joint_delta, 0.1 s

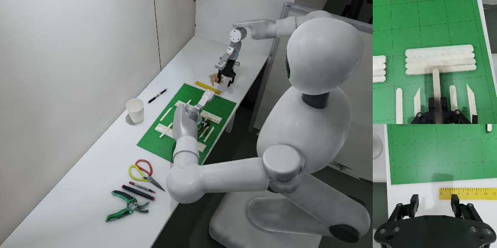R joints 105 61 -120 -86 35 14 66, 432 -292 87, 0 34 -94, 100 -1 0, 49. L joints -77 32 96 -91 -50 35 -34, 412 -34 34, 2 -57 -82, -100 -3 -1, 8. Camera 35 721 1131, 32 -51 -80, -85 -53 0

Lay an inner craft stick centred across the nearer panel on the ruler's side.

R500500500500500500500501 L513422484531477541541495
